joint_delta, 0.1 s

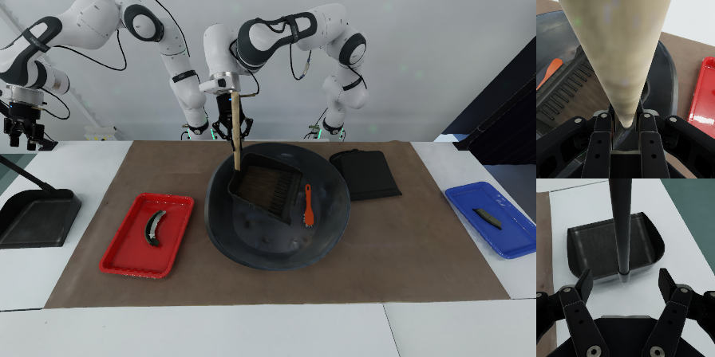R joints -53 2 -7 -120 61 144 -87, 417 -944 237, 73 -19 -66, -26 -97 -1, 74. L joints -51 18 -15 -80 47 107 -89, 505 -117 328, 64 14 -75, 27 -96 5, 21. Camera 977 -40 803, -58 4 -81, 3 100 3

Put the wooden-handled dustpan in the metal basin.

R500500500500500500501500 L482579512549527472464479
